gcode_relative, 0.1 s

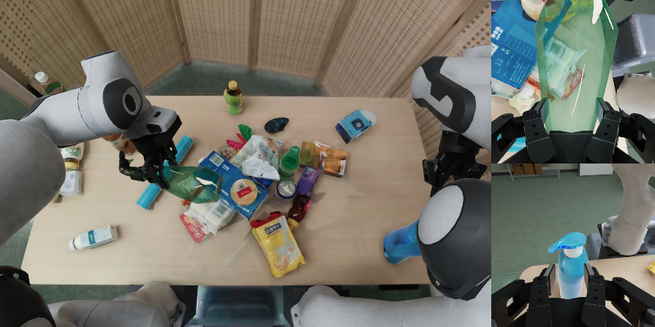R 293 -500 277, -82 4 -57, 5 100 0, 36. L 347 192 217, -47 -26 -84, -88 18 44, 57. Camera 125 -17 907, 36 1 -93, 2 -100 0

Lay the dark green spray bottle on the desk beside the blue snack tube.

T1 G91 G1 X0.0 Y0.0 Z0.0 A0.0 B0.0 C0.0 S35.9
T2 G91 G1 X9.2 Y32.9 Z-0.4 A0.1 B0.3 C8.0 S17.3
